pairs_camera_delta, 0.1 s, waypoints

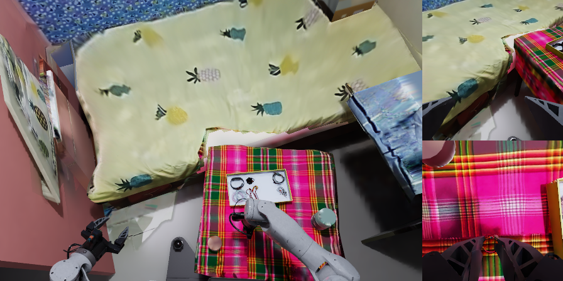R 153 361 1260, -9 45 89, 12 -88 46, 18. L -350 312 1084, 33 -41 85, 91 38 -17, 79. Camera 1357, -1 -44 -90

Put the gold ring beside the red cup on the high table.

R: position x=-93 y=+18 z=-18 rotation rx=+1.5 ry=-11.2 rz=-19.5 grip=-6
